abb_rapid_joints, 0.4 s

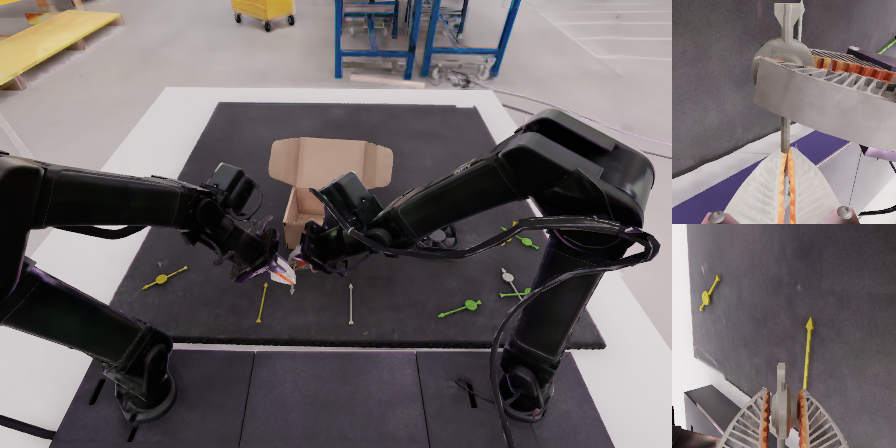R joints 56 97 44 8 -17 61, 223 75 102, 20 72 -67, 4 -69 -72, 15. L joints -24 74 34 -27 39 -32, 182 84 108, -2 -69 -72, 0 -72 69, 2. Camera -220 2 629, 72 0 -69, 0 -100 0
T_ROB_R: MoveAbsJ [56.0,97.4,44.4,7.9,-17.3,60.9], vmax, fine, tool0;
T_ROB_R: g_MoveTo 14.8;
T_ROB_L: MoveAbsJ [-24.3,74.4,33.7,-27.5,38.6,-32.4], vmax, fine, tool0;
T_ROB_L: g_MoveTo 1.7;

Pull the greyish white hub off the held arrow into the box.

T_ROB_R: MoveAbsJ [54.8,98.2,45.5,7.7,-18.3,60.5], vmax, fine, tool0;
T_ROB_R: g_MoveTo 0.0;
T_ROB_L: MoveAbsJ [-24.4,74.4,33.7,-27.4,38.5,-32.5], vmax, fine, tool0;
T_ROB_L: g_MoveTo 0.0;
